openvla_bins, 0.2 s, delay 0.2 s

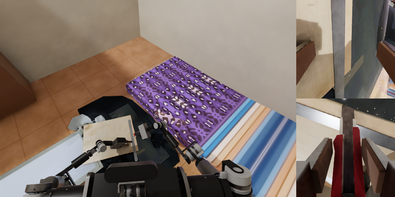R -113 356 1344, -63 44 64, 35 90 -27, 27. L -180 431 1319, 78 20 60, 58 -61 -54, 58. Camera 1352, -2 -62 -79

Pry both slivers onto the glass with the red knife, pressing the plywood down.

128 127 129 129 129 127 1 127 128 128 128 128 128 206
